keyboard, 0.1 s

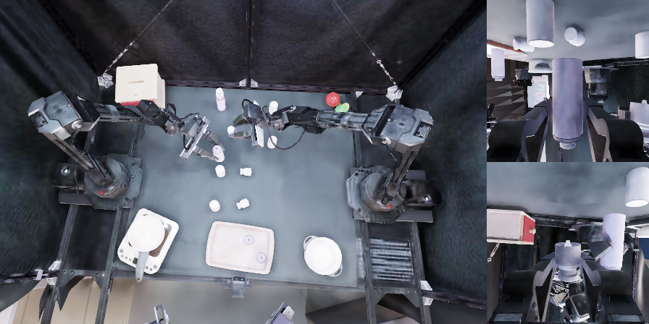R -40 872 404, -91 42 -4, 8 7 -99, 23. L -82 893 332, 83 34 -45, 48 -2 88, 31. Camera 1015, 0 95 32, 100 0 0

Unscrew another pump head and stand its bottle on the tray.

R> d2 f7 s3 e1 l1 x23 L> d2 r1 s11 x31
